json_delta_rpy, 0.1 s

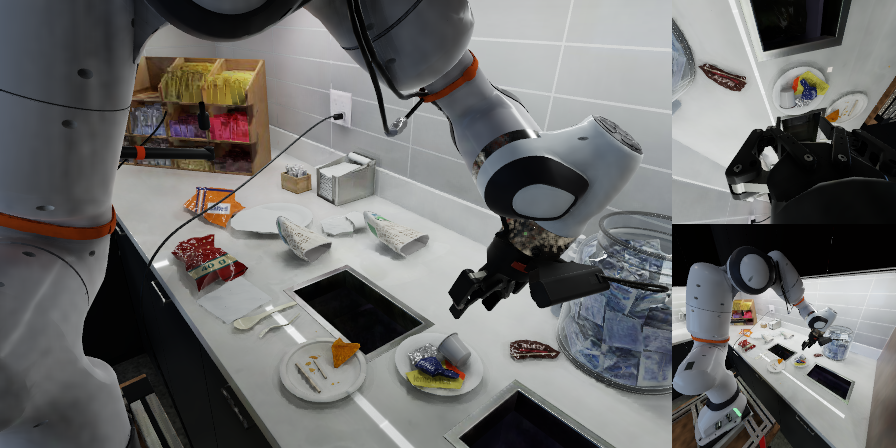R 564 -55 133, -9 38 -92, -98 11 14, 70. Camera 57 -417 574, 50 75 -44, 83 -55 0

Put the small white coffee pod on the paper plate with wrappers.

{"arm": {"position": {"x": 0.0, "y": -0.3, "z": 0.2}}}
